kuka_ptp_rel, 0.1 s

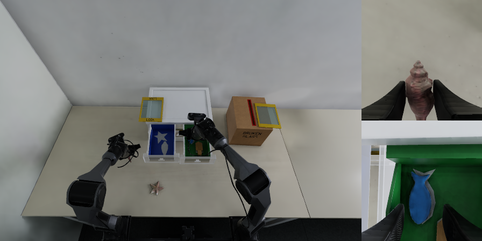R joints 34 105 -96 -5 63 34, 383 -61 220, 36 13 -92, 2 -99 -14, 39. L joints -6 92 -51 11 35 -39, 337 288 105, 34 9 -94, 43 -90 7, 28. Camera -100 12 1055, 57 -1 -82, 1 -100 2

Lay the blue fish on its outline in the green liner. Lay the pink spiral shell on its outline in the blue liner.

R: PTP_REL {A1 -2.56, A2 -5.25, A3 7.86, A4 -1.48, A5 -6.28, A6 -5.09}
R: GRIP(38.7)
L: PTP_REL {A1 -0.90, A2 -3.47, A3 -2.25, A4 -0.12, A5 2.81, A6 -0.24}
L: GRIP(0.0)
